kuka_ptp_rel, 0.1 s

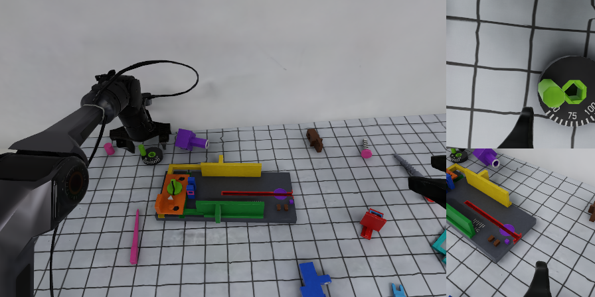R joints -31 62 -38 67 63 -100, 283 -265 237, 69 51 -51, 59 -81 -1, 59. L joints -4 135 -117 3 62 -14, 533 251 60, 24 2 -97, 11 -99 1, 76. Camera 24 39 577, 69 2 -72, -1 -100 -4

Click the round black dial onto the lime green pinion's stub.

R: GRIP(60.1)
L: PTP_REL {A1 0.08, A2 1.06, A3 -0.25, A4 -0.01, A5 -0.80, A6 0.04}
L: GRIP(76.7)
